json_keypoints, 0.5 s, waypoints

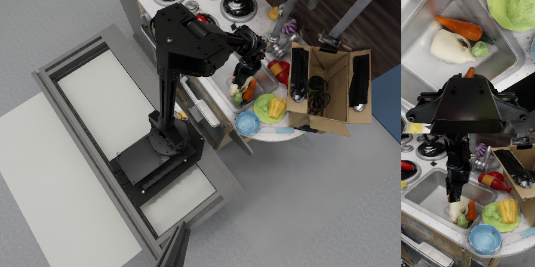R 276 41 115, -7 7 -99, -69 -73 -1, 17. Camera -6 -141 691, 14 19 -97, 80 -60 0
{"arm": {"points": [283.9, 32.5, 234.1, 288.4, 54.7, 114.8, 263.0, 27.8, 114.6]}}

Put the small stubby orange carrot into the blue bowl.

{"arm": {"points": [271.7, -29.0, 236.2, 234.2, -35.6, 121.1, 225.4, -67.9, 131.1]}}
